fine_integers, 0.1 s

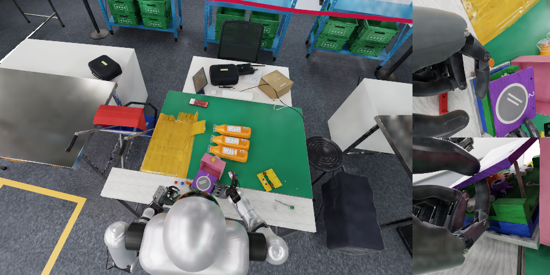R 391 -62 63, 39 92 -3, 18 -10 -98, 5, tips 24 112 102, 9 122 134, -4 97 79, -24 102 82, -45 98 76. L 294 140 119, 27 -96 -9, -95 -25 -19, 18, tips 4 -108 113, -4 -126 139, -11 -95 78, -31 -98 78, -52 -94 71. Camera -85 -23 1341, 54 2 -84, 8 -100 3
39148,-6229,6277,-16099,1588,-4730,508,2363,11205,10244,937,12165,13438,-418,9687,7861,-2377,10198,8229,-4516,9846,7570,29420,13979,11875,14030,-12987,14837,1832,442,-10800,11280,-350,-12551,13949,-1137,-9529,7766,-3095,-9831,7824,-5161,-9412,7129

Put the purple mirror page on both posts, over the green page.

39122,-6296,6064,-16098,1576,-4732,0,2351,11195,10276,937,12168,13439,-419,9687,7861,-2378,10201,8221,-4516,9846,7570,29417,13992,11855,14044,-12997,14831,2066,463,-10830,11236,-346,-12526,13937,-1137,-9529,7766,-3095,-9831,7824,-5161,-9412,7129
